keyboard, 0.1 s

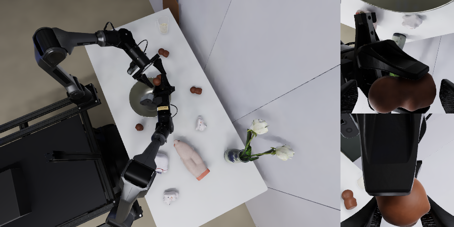R -41 736 337, -9 -8 99, 57 -82 -1, 38. L -57 729 332, 63 47 -62, 57 26 78, 84. Camera 953, 0 97 23, 100 0 0

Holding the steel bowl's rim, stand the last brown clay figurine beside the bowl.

R> a3 f3 s7 k2 e1 j2 x38 L> a6 r4 w12 i1 l1
